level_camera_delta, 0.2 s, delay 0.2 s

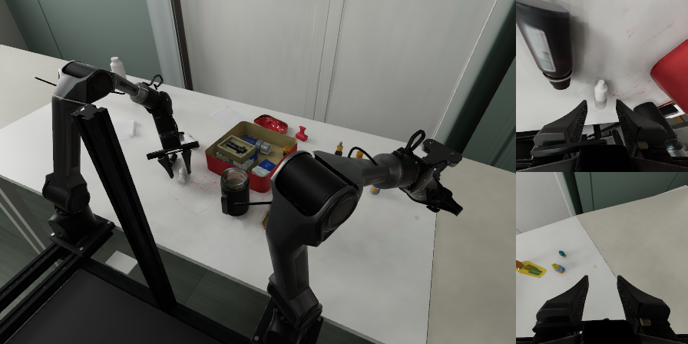R 395 529 512, 58 71 41, 58 0 -82, 49. L -245 672 750, 25 84 -48, 97 -20 14, 50. Camera 703, 0 67 74, 100 0 0

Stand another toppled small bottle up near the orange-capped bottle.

R500500500500500500501 L500510497501501500499
